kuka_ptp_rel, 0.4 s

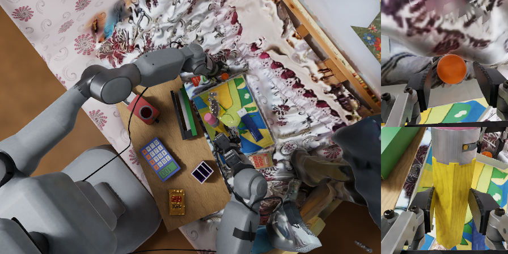R joints -11 45 -30 86 14 -18 -55, 547 -69 193, 23 60 -77, 97 -3 26, 36. L joints 166 84 -66 -28 113 6 -30, 719 93 29, 34 -36 -87, 93 4 35, 46. Camera 438 -45 1390, 2 5 -100, 78 -63 -1

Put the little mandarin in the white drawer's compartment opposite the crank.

R: GRIP(0.0)
L: PTP_REL {A1 0.05, A2 0.04, A3 -0.01, A4 0.16, A5 0.00, A6 0.05, A7 -0.16}
L: GRIP(32.9)
